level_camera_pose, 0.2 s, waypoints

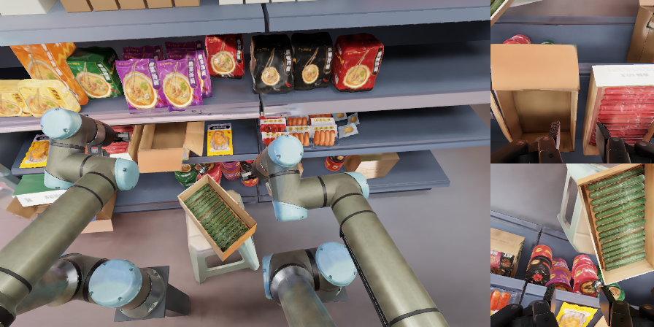R 21 722 454, -23 90 36, -91 -7 -41, 49. L -464 671 576, -7 83 55, -100 -3 -7, 41. Camera 945, -1 82 57, 100 1 0
R505681364477590536409493459049 L384668394493583555400497493041

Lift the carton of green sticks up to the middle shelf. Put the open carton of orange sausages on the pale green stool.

R492692354472589537412492452040 L383676399493582557400496493028
